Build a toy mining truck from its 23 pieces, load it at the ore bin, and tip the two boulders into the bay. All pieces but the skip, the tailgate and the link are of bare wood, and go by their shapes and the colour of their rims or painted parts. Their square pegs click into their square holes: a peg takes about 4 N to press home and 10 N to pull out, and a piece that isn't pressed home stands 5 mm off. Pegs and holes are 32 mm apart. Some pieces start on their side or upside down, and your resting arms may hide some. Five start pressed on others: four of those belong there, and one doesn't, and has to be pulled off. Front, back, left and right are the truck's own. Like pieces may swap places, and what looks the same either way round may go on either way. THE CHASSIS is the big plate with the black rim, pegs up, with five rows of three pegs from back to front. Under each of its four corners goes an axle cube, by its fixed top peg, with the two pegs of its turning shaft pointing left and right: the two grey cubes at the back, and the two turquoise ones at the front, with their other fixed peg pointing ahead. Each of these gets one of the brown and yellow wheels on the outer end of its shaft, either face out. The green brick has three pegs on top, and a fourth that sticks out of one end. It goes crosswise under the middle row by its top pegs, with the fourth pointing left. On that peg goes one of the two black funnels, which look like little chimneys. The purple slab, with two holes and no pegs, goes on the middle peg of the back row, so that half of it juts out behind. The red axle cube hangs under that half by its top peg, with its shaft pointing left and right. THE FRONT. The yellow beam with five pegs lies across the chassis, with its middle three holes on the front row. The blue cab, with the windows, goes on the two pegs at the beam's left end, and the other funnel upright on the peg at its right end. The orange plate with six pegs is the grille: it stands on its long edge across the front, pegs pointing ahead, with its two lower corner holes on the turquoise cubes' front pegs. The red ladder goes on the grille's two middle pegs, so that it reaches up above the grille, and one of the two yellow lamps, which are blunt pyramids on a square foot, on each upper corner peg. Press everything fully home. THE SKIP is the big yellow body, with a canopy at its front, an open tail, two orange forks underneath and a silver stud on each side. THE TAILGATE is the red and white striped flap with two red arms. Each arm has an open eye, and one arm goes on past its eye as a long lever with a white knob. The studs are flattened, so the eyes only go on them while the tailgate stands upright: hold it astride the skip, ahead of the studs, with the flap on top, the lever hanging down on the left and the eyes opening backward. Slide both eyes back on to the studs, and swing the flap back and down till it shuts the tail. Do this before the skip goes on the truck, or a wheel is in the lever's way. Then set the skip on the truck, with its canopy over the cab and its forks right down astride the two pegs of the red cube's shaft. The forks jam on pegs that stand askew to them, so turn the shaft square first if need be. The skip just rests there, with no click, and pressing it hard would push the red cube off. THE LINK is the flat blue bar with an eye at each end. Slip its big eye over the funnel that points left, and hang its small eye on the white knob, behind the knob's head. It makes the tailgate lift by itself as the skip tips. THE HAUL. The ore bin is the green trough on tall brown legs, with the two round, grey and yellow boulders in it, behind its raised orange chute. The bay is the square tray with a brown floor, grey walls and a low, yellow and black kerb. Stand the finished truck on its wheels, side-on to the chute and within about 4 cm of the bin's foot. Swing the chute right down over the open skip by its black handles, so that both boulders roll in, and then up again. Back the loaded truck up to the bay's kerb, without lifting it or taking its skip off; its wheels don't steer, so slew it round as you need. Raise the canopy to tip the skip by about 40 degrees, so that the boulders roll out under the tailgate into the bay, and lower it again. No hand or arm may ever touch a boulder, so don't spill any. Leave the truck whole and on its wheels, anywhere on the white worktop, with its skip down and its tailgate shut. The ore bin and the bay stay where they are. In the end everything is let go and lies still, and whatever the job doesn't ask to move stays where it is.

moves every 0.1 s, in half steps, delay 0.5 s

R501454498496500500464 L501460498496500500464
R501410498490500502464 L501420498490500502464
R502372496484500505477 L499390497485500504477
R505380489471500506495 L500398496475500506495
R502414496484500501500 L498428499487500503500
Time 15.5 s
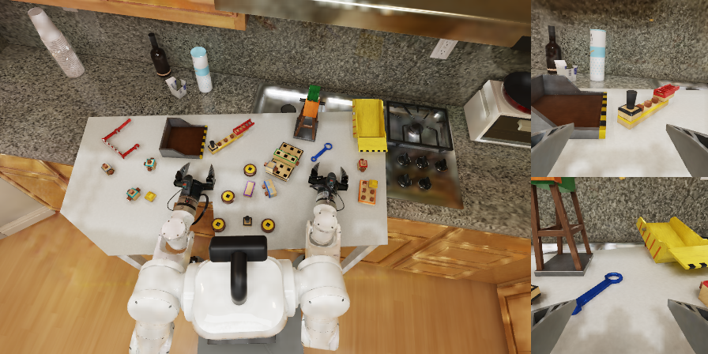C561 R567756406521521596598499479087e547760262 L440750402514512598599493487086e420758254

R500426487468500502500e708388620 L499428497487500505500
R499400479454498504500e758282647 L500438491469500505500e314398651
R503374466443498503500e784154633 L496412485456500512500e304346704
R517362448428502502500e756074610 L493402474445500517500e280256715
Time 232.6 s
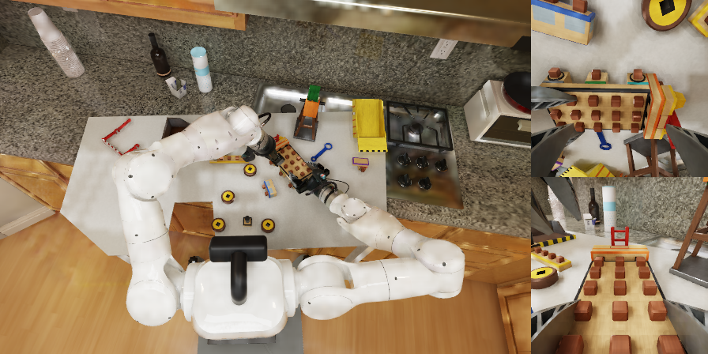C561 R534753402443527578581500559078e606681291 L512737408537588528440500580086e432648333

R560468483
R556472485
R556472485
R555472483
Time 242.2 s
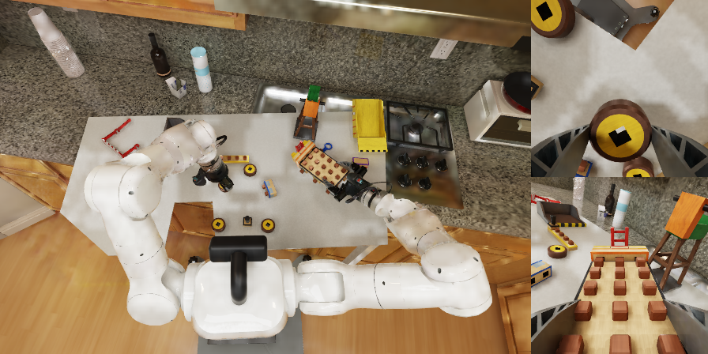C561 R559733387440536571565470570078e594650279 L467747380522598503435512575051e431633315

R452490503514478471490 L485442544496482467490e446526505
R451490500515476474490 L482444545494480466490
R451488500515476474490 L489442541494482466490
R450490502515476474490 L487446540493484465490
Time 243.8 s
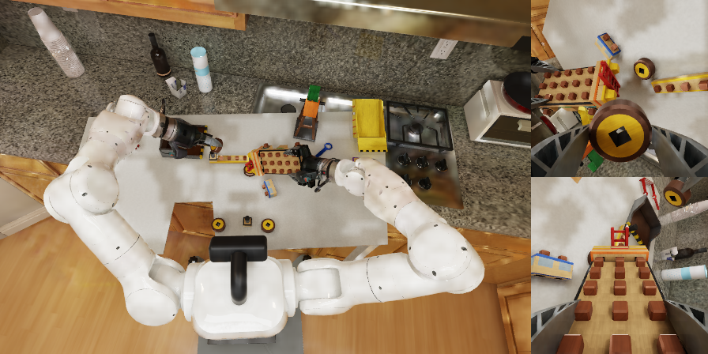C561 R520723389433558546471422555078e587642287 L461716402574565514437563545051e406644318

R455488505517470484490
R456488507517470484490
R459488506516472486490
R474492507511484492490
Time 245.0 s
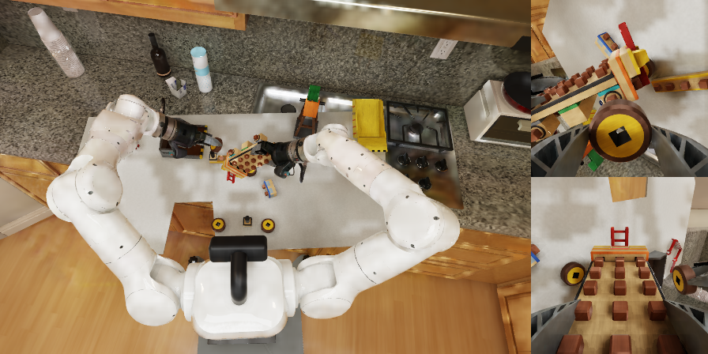C561 R496717391433569527429430502078e578638302 L461716402575565514437563545051e408643318

R487496505507488495490
R493496505505494498490
R498498504
R500500504
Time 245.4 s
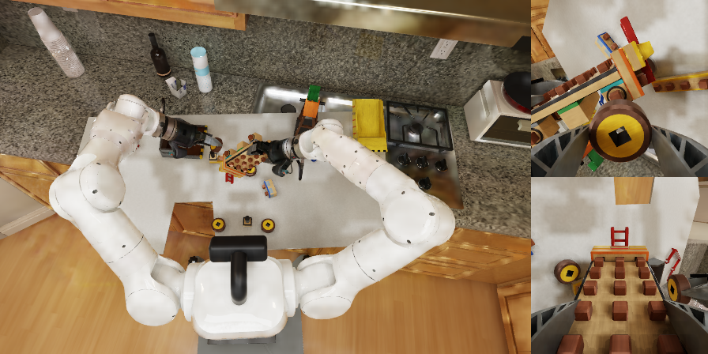C561 R494716391433570525426433493078e576638305 L461716402574565514436563545051e410642318

hold
hold
L502508492
L505512485503500499490
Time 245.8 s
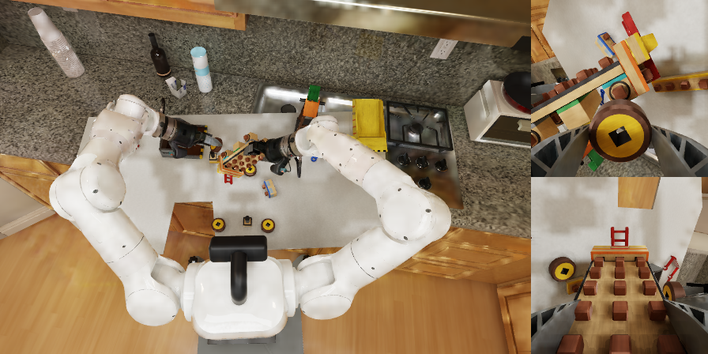C561 R491716391434571523425435486078e575638306 L461716402574565514436563545051e410642318

L504516482
L503514484
L504512488
L504512488
L502512487
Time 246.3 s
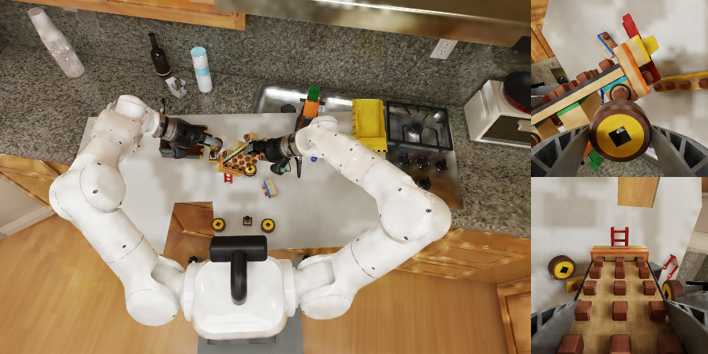C561 R491716391433571523425435486078e575638306 L461716401574565515437562546051e410641318

L502510487
L501506494
L499504497
hold
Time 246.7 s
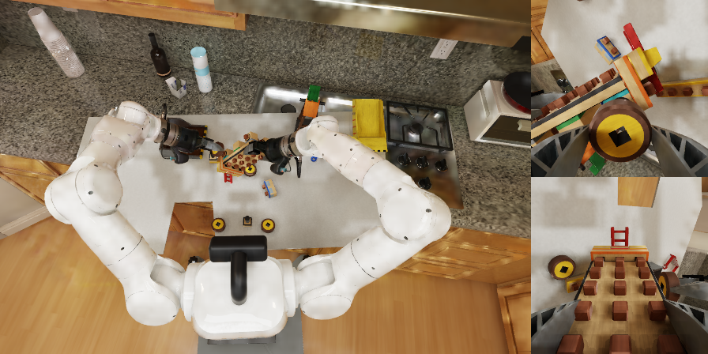C561 R491716391433571523426435486078e575638307 L462719399575565515437562546051e409641316

hold
L500504500500502500490
L500504500
L502504501
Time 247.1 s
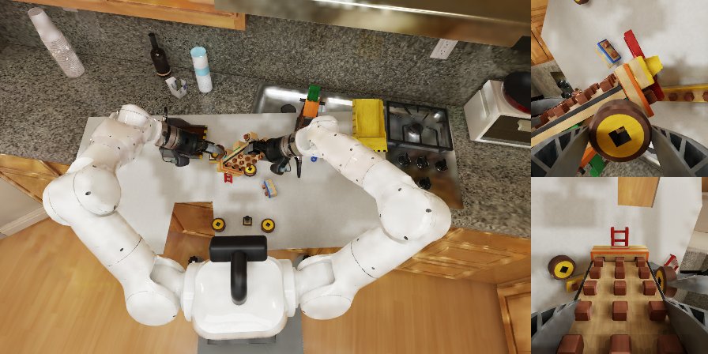C561 R491716391433571523426435486078e575638307 L462720397575565515437562546051e409640315

hold
L502502501
L504502502
L502504501
L503502499
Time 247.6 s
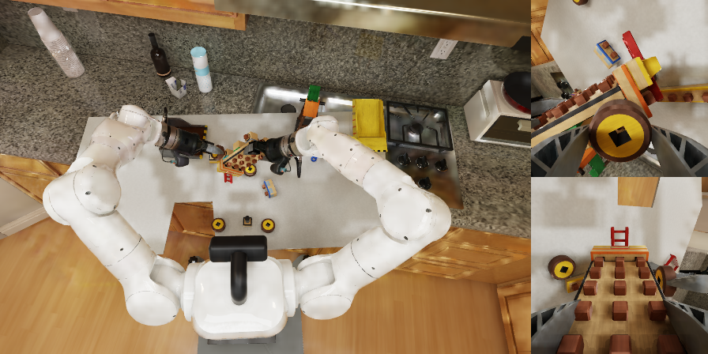C561 R491716391433571523426435486078e575638307 L462720397575565515437562546051e409641316

hold
L503500499
L502502501
hold
L501504498
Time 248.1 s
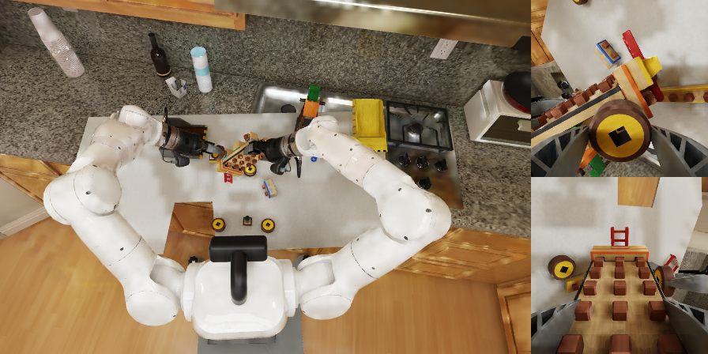C561 R491716391433571523426435486078e575638307 L463721397575565515437562546051e409641316

L501504498
L501502498
L503500499
L505502503
L508506506
L506504505
hold
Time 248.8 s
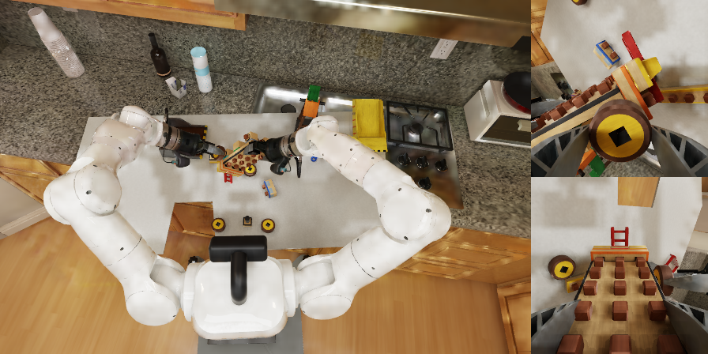C561 R491716391433571523426435486078e575638307 L463721397575565514437562547051e409641316

R496496498
R498496499
hold
hold
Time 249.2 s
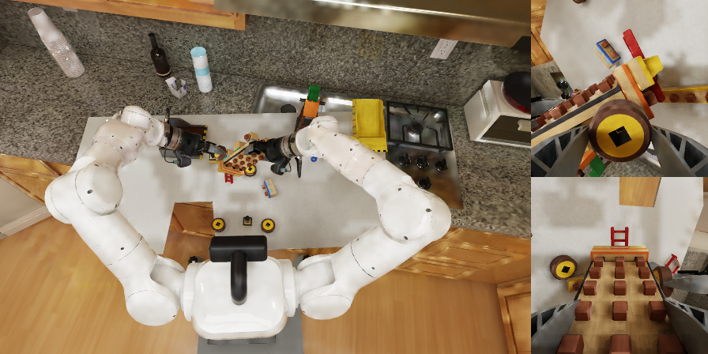C561 R492716392434571523425435486078e575638307 L464722398575565515437562547051e409641316

hold
hold
L492494498
L484488497
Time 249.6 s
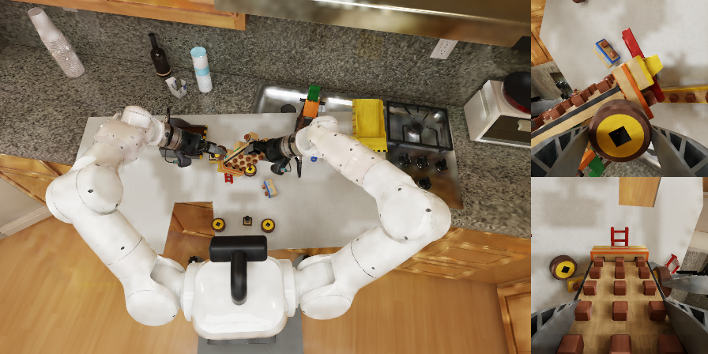C561 R491716392433571523425435486078e575638307 L464722398575565514437562547051e409641317

L479482497
L479480498
L485486499
L493494501
hold
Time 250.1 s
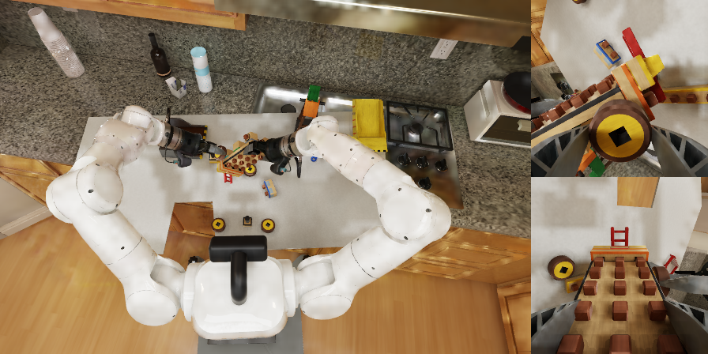C561 R491716391433571523426435486078e575638307 L464721398575565514437562547051e409641317

hold
hold
hold
hold
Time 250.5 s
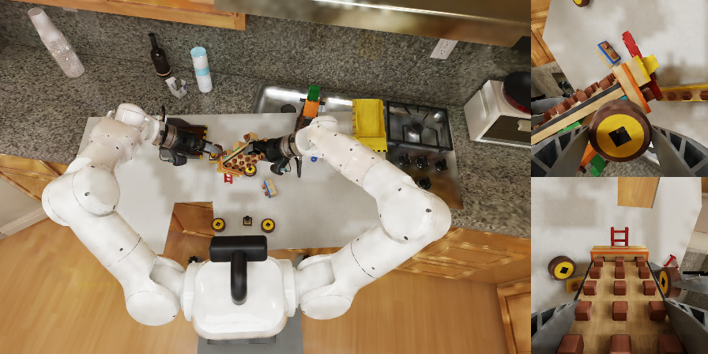C561 R491716391433571523426435486078e575638307 L461719397575565514437562547051e408641315

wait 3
L501496507
L503494513
L505494513
L505496512
L505496513
L506496514
L506498510
L505500503
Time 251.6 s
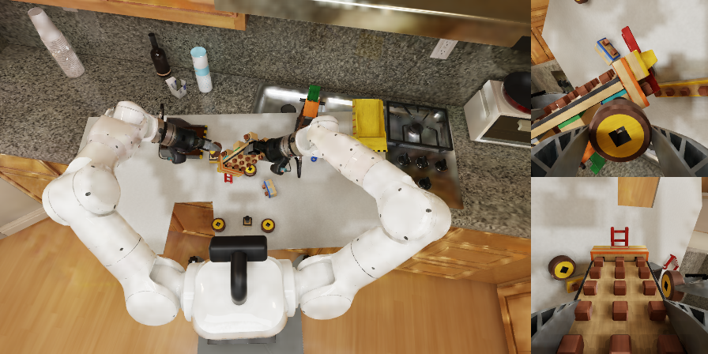C561 R491716391433571523426435486078e575638307 L460718399575565515437562546051e408641316

hold
L503502499
L503500499
L503502499
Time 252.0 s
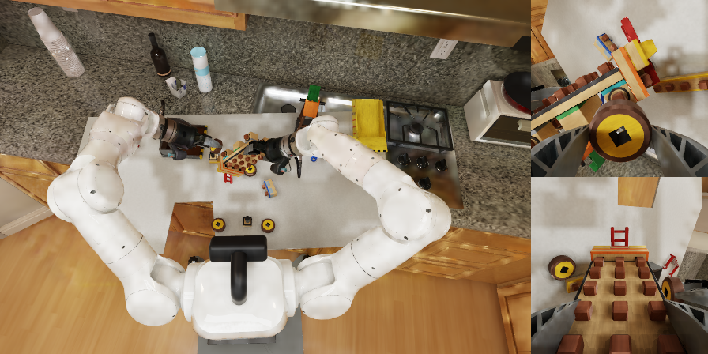C561 R491716391433571523426435486078e575638307 L461716401575565515437562547051e409642317

hold
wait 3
L504506493
L504510488
L503512486
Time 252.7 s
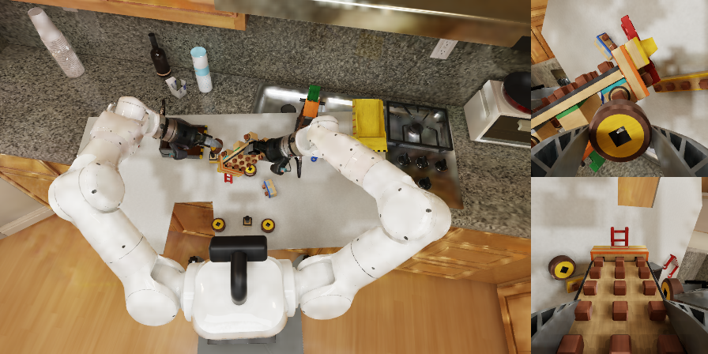C561 R491716391433571523426435486078e575638307 L461717401575565515437562546051e410642318

L501510489
L501510489
L501508489503500499490
L501508489
L500506491
hold
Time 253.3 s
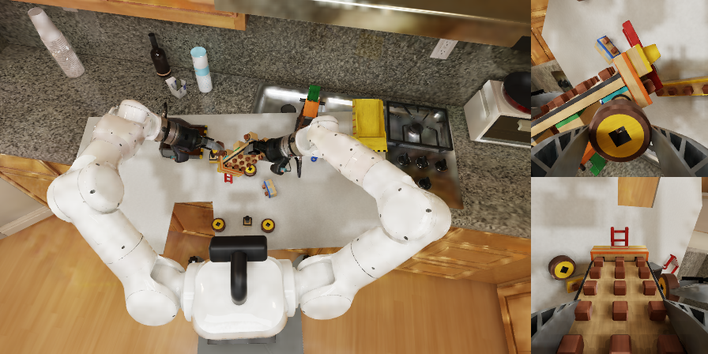C561 R491716391433571523426435486078e575638307 L462718400575565514437562547051e409641317

hold
hold
hold
hold
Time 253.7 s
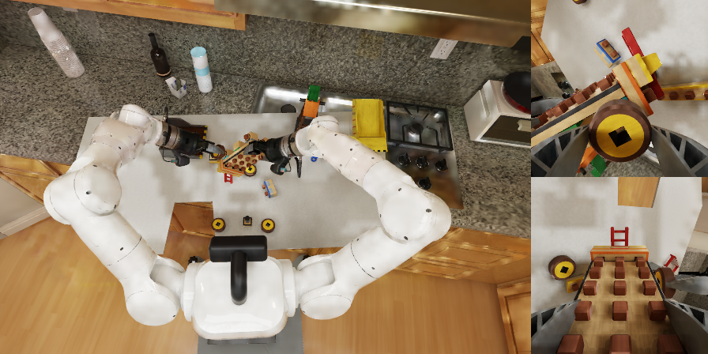C561 R491716391433571523426435486078e575638307 L463720398575564515438562547051e409641316

hold
hold
L499498502
L497498501499500502490
L499500502
L502502501
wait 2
L503502499
L503504499
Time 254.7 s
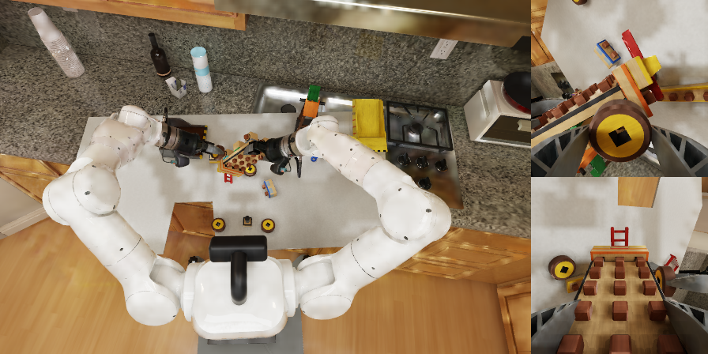C561 R491716391433571523425435486078e575638307 L462720397575565515437562547051e408641315

L503502499
L504500500
L502502501
hold
L500504500
L501504498
L502504496
hold
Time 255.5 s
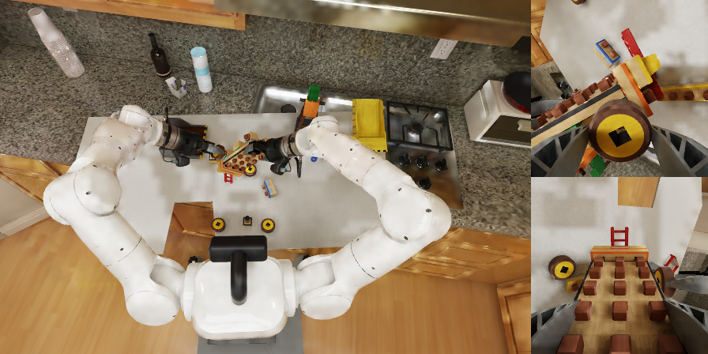C561 R491716391433571523425435486078e575638307 L463720398575565515437562547051e409640316

L505502503
L507502508
L506502505
hold
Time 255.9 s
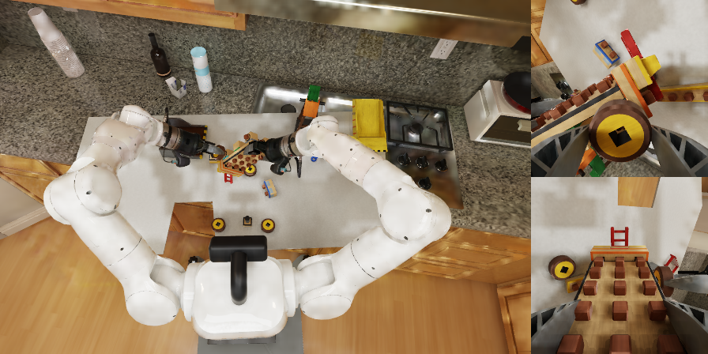C561 R491716391433571523425435486078e575638307 L463721397574565515437562547051e409641316

hold
hold
L494494499
L486488497
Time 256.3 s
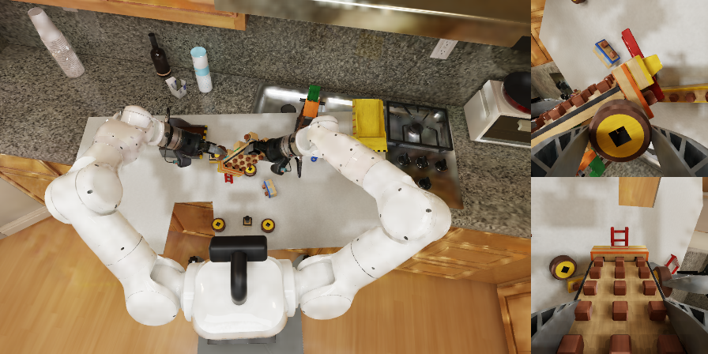C561 R492716391434571523425435486078e575638307 L464722398575565515437562547051e409641316

L479482497
L479480498
L487488500
L493494501
L496498500
L496498500
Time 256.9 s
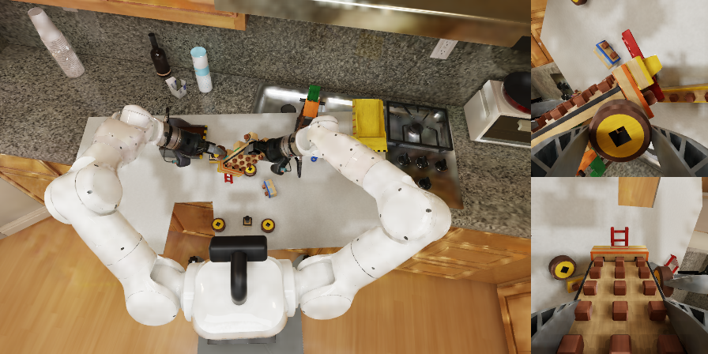C561 R492716391434571523425435486078e575638307 L463721397575565514437562547051e409641316

hold
hold
hold
hold
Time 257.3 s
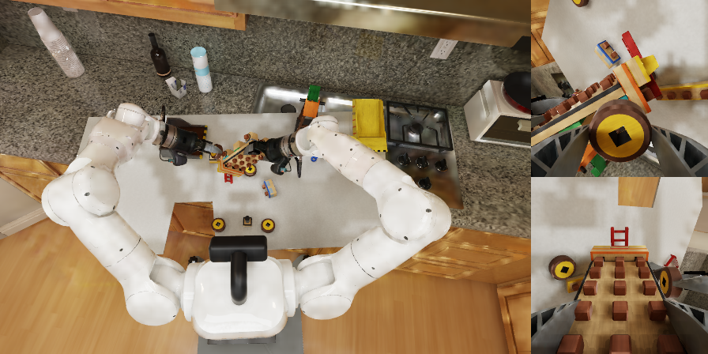C561 R492716391434571523425435486078e575638307 L461719397575565514437562547051e408640315

hold
L501496507
L503494513
L504494515
L505496512
L505494512
L507494512
L506496510
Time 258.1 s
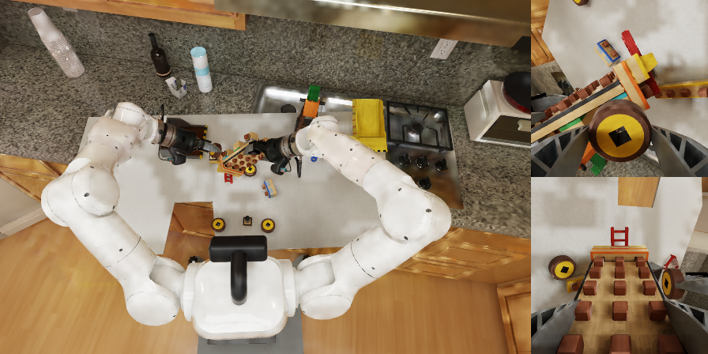C561 R492716391434571523425435486078e575638307 L460718398575565515437562547051e408640315

L504500504
hold
L503502499
hold
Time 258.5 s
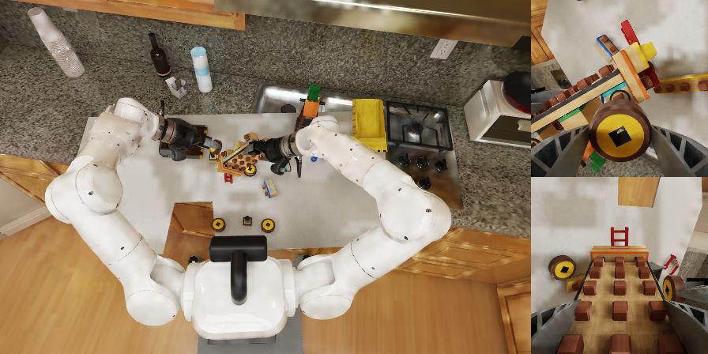C561 R492716391434571523425435486078e575638307 L461716401574565515437562547051e409641317

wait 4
L503508495
L505512489
L504514487
L502510487
L501510489
L501510489
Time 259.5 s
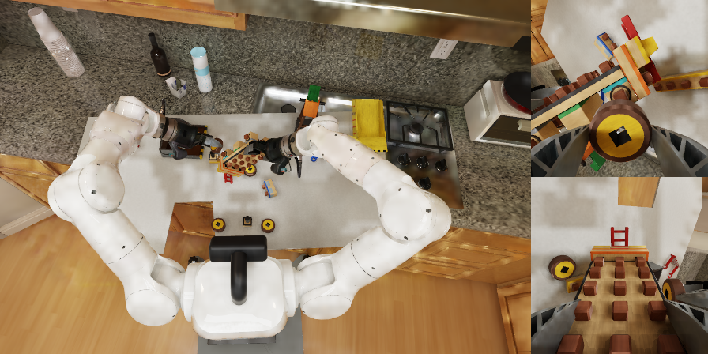C561 R492716391434571523425435486078e575638307 L461716401575565515437562547051e410641317

L501510489
L499506493
hold
hold
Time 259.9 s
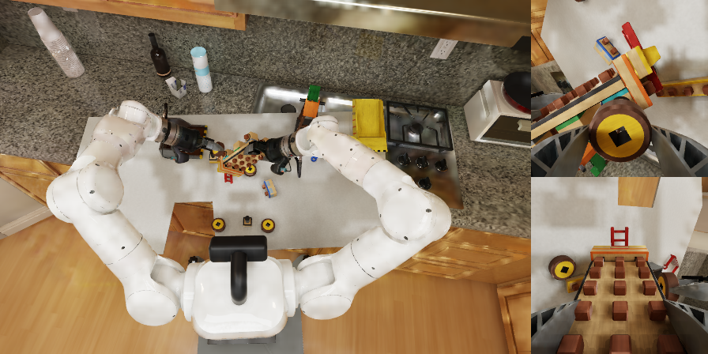C561 R492716391434571523425435486078e575638307 L462719399575565514437562547051e410641317

hold
hold
hold
hold
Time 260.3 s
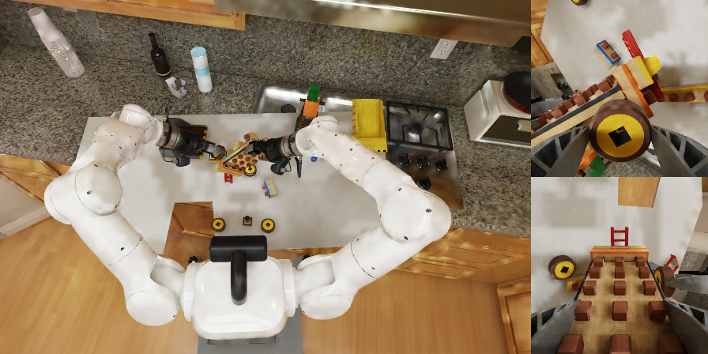C561 R492716391434571523425435486078e575638307 L463721397575565514437562547051e409641316

L497502501
L497502501
L497504501
L500504500
L502504501
L502504501
L503504499
L501504498
L503502499
hold
L503502499
L502504501
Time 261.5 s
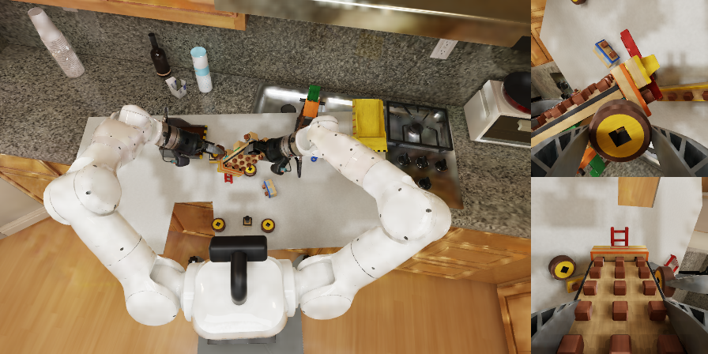C561 R492716391434571523425435486078e575638307 L463721398575565515437562547051e409641316

L501504498
L501504498
L502502496
L504500497
L505502503
L507504508
L506504505
L504502502
hold
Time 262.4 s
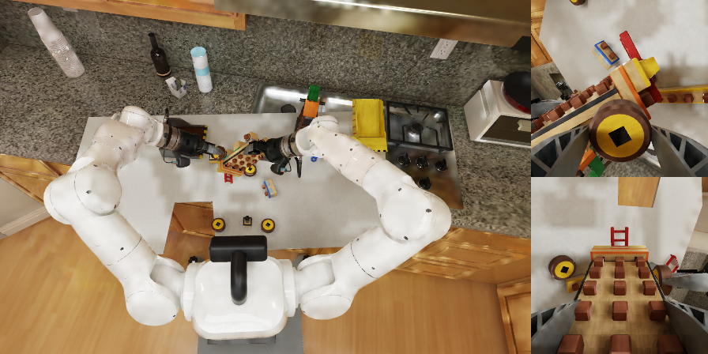C561 R492716391434571523425435486078e575638307 L463722397575565515437562547051e409641316

hold
hold
hold
hold
